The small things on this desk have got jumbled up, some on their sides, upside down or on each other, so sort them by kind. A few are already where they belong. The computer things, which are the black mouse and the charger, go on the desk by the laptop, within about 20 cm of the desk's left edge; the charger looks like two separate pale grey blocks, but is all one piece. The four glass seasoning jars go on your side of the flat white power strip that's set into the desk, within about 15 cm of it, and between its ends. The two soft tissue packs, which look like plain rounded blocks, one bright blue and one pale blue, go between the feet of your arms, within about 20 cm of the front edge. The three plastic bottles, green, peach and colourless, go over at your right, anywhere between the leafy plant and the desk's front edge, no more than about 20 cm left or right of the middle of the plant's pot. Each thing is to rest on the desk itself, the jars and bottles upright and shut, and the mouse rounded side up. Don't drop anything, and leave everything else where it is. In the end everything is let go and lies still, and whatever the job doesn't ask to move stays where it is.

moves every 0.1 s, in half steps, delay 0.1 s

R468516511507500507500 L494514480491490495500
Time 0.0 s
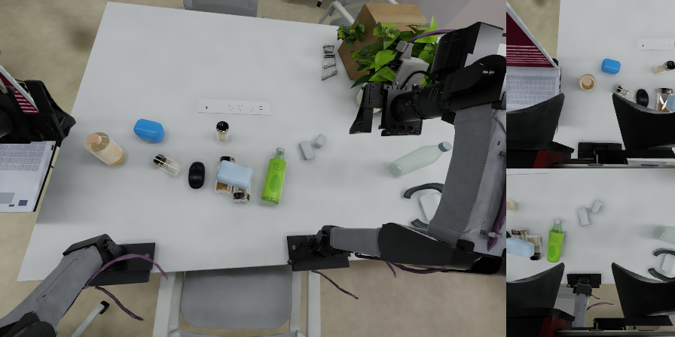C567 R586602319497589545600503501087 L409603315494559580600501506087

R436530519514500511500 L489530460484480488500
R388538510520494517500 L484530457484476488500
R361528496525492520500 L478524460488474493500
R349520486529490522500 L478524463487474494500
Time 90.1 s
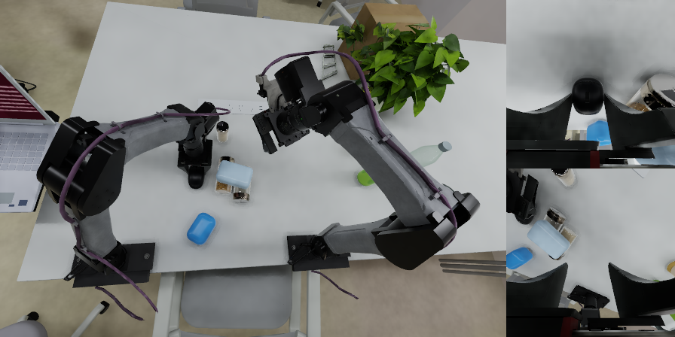C567 R533628320477591534585501553075 L475676314499600496600501502055

L497420517508506495490
L477414514510506495490
L428446486508514495490
L389470474509518494490
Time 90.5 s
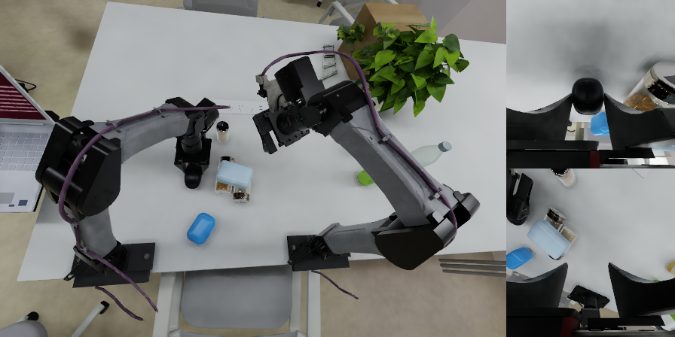C567 R533628320477591534585501553075 L472670313497600493600503498055

L358474459507522497490
L353468456505524496490
L358452464508526495490
L360442468510528495490
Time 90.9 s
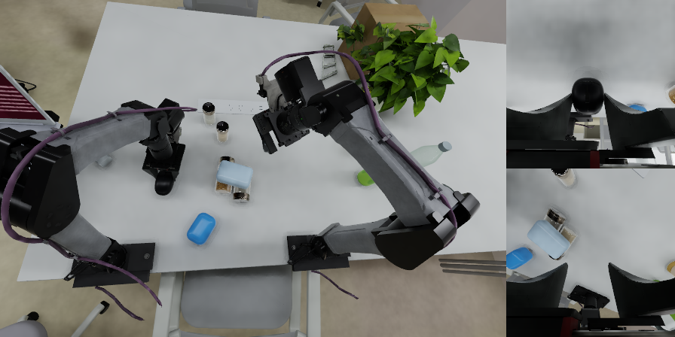C567 R533628320477591534585501553075 L450668306497600491600502492055

L361446463509530496490
L359454455505530496490
L362474471513528498490
L368490489519526500490
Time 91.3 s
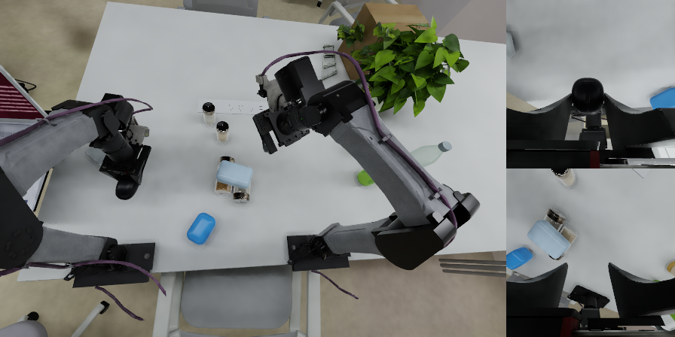C567 R533628320477591534585501553075 L426662300499600491599499484055

L383514488516524501490
L394532486511520502490
L418540480506512501490
L436542482505506503490
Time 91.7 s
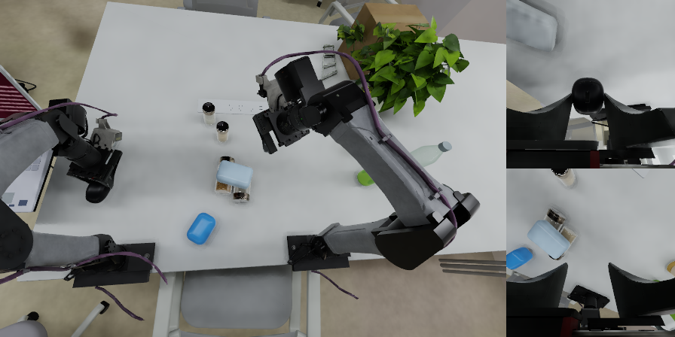C567 R533628320477591534585501553075 L407666298500600497598500479055

L467546484
L485546486500502500490
L497532489497502501490
L499520490
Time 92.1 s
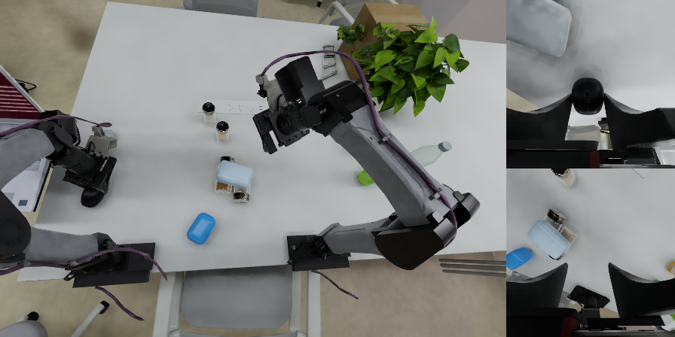C567 R533628320477591534585501553075 L401674296500600498597500477055

L499506494
L497500498
L497498498
L497498498
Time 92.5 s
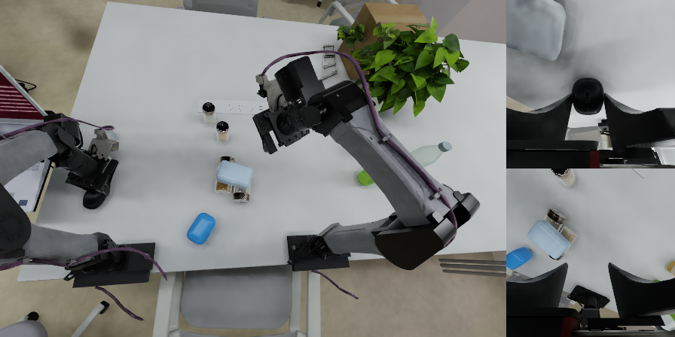C567 R533628320477591534585501553075 L401676295500600497597499476055

L497498498
L497498498
L497498498
L497498498
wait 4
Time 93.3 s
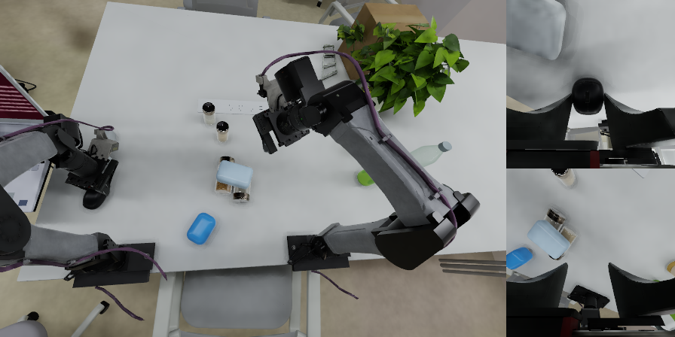C567 R533628320477591534585501553075 L401676295500600497597500477055

hold
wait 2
L502498501498500499533
L502498501498500499533
L500498500500500500524
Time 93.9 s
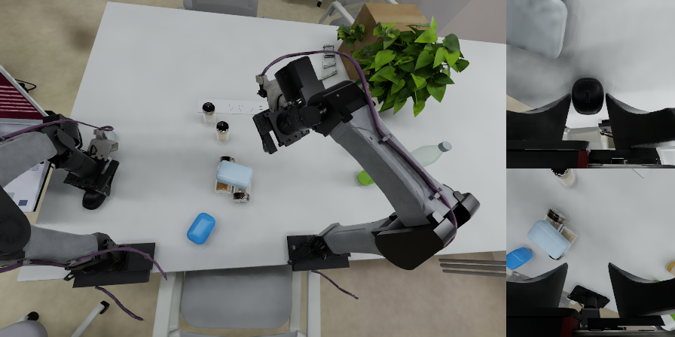C567 R533628320477591534585501553075 L401676295499600497597500477074

hold
hold
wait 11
R482520491501478498513 L499466506
R462540481504456498513 L495434509
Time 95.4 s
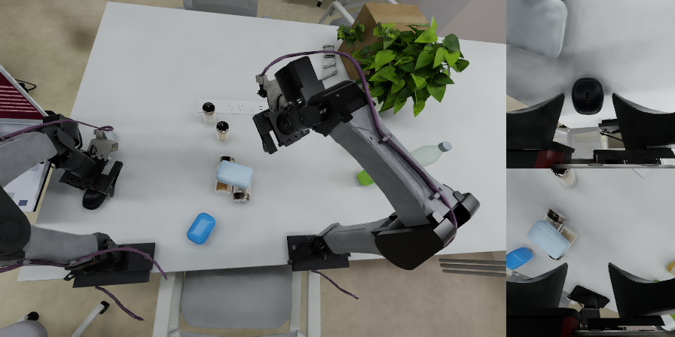C567 R533628320477591534585501553077 L401675294500600496597499477086

R440548463506436499508 L499422502500498500500
R426540445505424503500 L503428492500496500500
R417536440504418505500 L523430489504478500500
R416540438503418507500 L537422504515462502500
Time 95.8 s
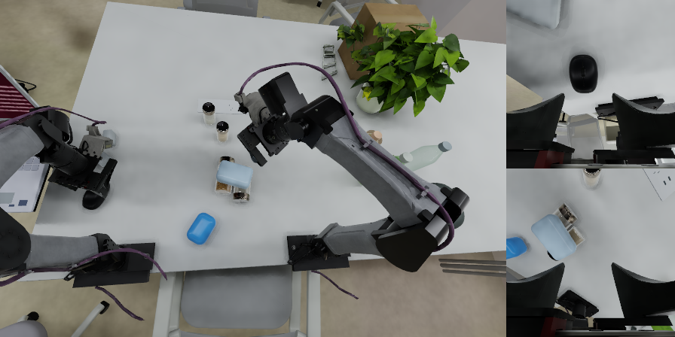C567 R524635316468590529566499575087 L402664291501600492598497478086

R415544436500424507500 L558416498526442507500
R416546434497432508500 L579420478530430509500
R442546450495454504500 L559396485543436510500
R468548468493472500500 L529376502555444510500
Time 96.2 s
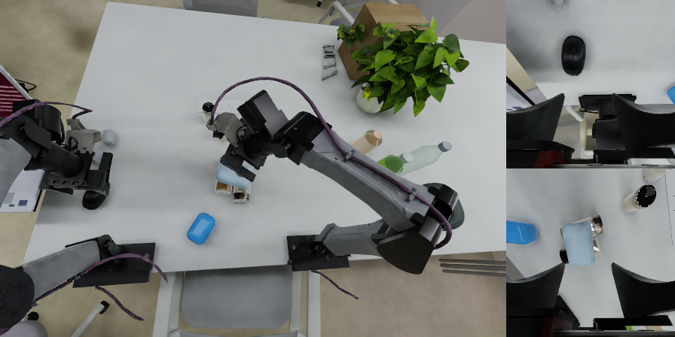C567 R511640308454587518535499594087 L411650288498600506600502502086

R490538482494486499500 L473376514556436511500
R494526487494492499500 L435380518556426509500
R496518488494494499500 L420424495533432504500
R495516490494494499500 L424460481514448500500
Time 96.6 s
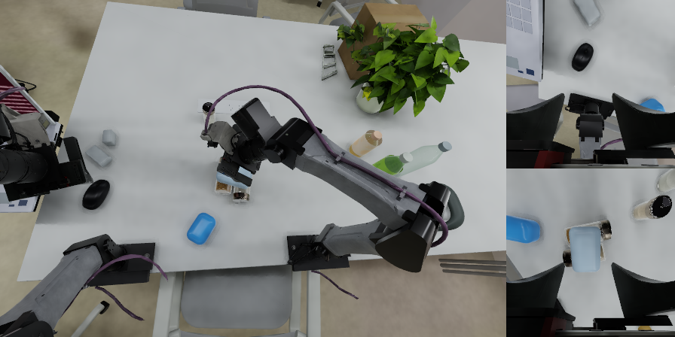C567 R509643306453587514528500596087 L407630288484593533593502537086

R495516490496494500500 L456486487504474498500
R496516491497494498500 L481492500501492498500
R498516492497496498500 L496494510
R497512493 L498494511
